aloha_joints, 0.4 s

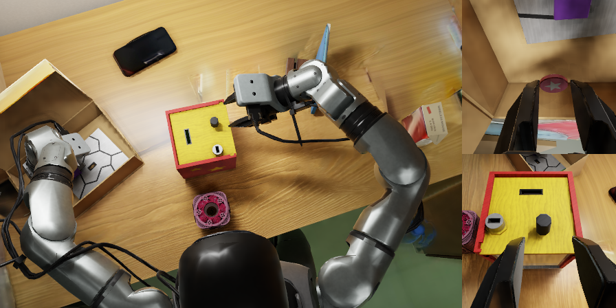R joints -92 -57 79 18 66 10 62, 319 -26 167, -4 82 -58, 100 4 -1, 36. L joints -100 63 -126 31 -30 34 -64, 270 363 46, -19 35 -92, -87 -50 -1, 23. Camera 97 10 942, 19 -3 -98, -15 -99 0
[-1.751, 1.105, -2.204, 0.544, -0.522, 0.594, -1.113, 0.28, -1.598, -0.989, 1.377, 0.319, 1.154, 0.168, 1.084, 0.44]

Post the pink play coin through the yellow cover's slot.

[-1.922, 1.197, -2.196, 0.406, -0.524, 0.590, -1.212, 0.00, -1.598, -0.989, 1.377, 0.319, 1.154, 0.168, 1.084, 0.44]
